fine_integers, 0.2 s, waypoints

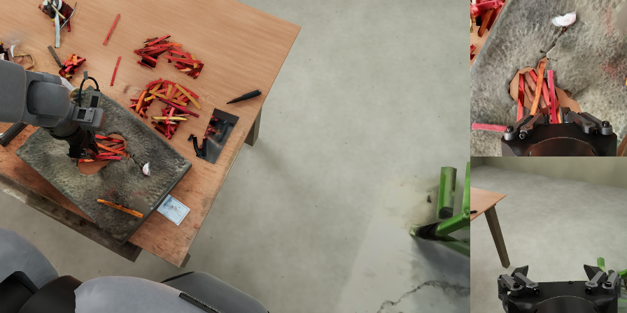R 304 -446 245, 75 30 -58, 39 -92 3, 90. L 292 436 23, 0 -1 -100, -94 -35 0, 17. Camera 129 -37 962, 31 16 -94, 44 -90 0
30388,-44604,24508,-26078,-5512,-13464,8980,29152,43640,2328,25785,-17871,41,1703

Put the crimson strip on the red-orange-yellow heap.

30388,-44604,24508,-26078,-5512,-13464,8980,29266,43695,1850,25731,-18034,-103,240
